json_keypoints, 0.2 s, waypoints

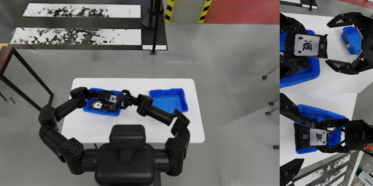R 523 89 183, 44 58 -69, 89 -20 40, 104. L 531 146 162, 24 -56 -80, -91 16 -38, 64. Camera -122 -49 1411, 50 -2 -87, 0 -100 2
{"right": {"points": [470.3, 19.4, 265.2, 467.4, 101.1, 157.8, 578.1, 76.9, 207.9]}, "left": {"points": [503.0, 212.4, 257.9, 492.8, 152.6, 146.1, 569.6, 138.6, 178.5]}}

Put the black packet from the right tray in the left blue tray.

{"right": {"points": [467.5, 1.5, 292.4, 465.1, 82.8, 184.6, 575.6, 58.3, 234.7]}, "left": {"points": [512.5, 229.8, 288.8, 522.8, 165.7, 185.5, 562.6, 158.8, 203.2]}}
